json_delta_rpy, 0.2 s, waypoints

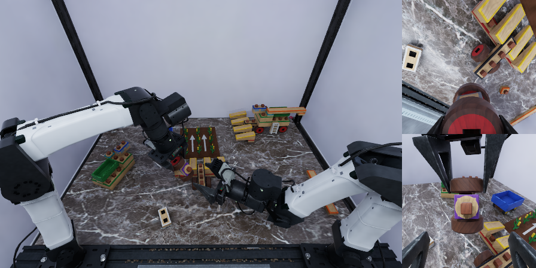R 171 4 195, 48 88 2, 87 -48 14, 75. L 209 86 210, 10 -23 -97, 78 -59 23, 51. Camera -179 3 660, 76 1 -65, 0 -100 -1

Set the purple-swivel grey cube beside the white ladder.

{"right": {"position": {"x": 3.1, "y": 9.5, "z": -2.6}, "rotation": {"roll": -0.7, "pitch": 0.1, "yaw": 0.1}, "grip": 0.80}, "left": {"position": {"x": -0.4, "y": -0.7, "z": 0.3}, "rotation": {"roll": 0.2, "pitch": 0.3, "yaw": -0.1}, "grip": 0.11}}
